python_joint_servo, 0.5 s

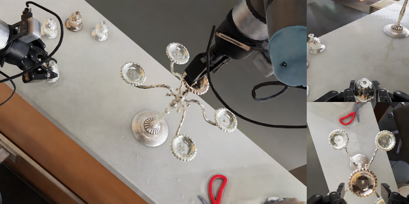R joints 95 -97 100 -92 -90 -41, 424 -252 299, 0 0 -100, -72 69 0, 68. L joints 47 -59 127 -200 -109 -159, 476 42 47, 24 -67 -70, -94 -33 -1, 34. Camera 0 -1 847, 50 -25 -83, 15 -92 36
right.servo_j([1.656, -1.696, 1.739, -1.611, -1.571, -0.715])
right.gripper.move(0.068)
left.servo_j([0.815, -1.037, 2.223, -3.493, -1.898, -2.781])
left.gripper.move(0.034)

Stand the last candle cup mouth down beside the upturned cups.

right.servo_j([1.657, -1.697, 1.751, -1.622, -1.571, -0.715])
right.gripper.move(0.078)
left.servo_j([0.817, -1.021, 2.226, -3.506, -1.897, -2.791])
left.gripper.move(0.000)
